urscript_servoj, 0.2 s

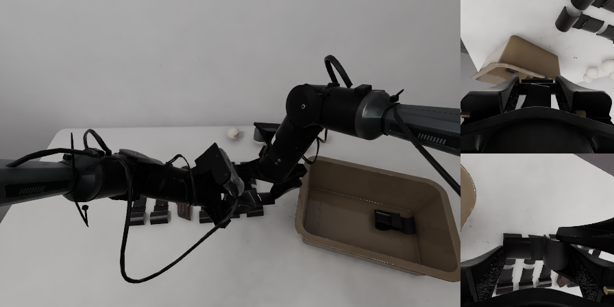R joints 34 110 -83 20 60 9, 301 -16 141, -7 32 -94, -27 91 33, 79. L joints -21 100 -47 -86 41 114, 287 17 145, 18 -77 -62, 94 33 -13, 42. Camera 17 31 586, 66 1 -75, 0 -100 -2
servoj([0.5943, 1.9251, -1.4434, 0.3479, 1.0488, 0.1505]) # right
rq_move(53) # right
servoj([-0.3693, 1.7434, -0.8142, -1.4978, 0.7152, 1.9834]) # left
rq_move(148) # left

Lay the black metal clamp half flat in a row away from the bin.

rq_move(81) # right
rq_move(166) # left
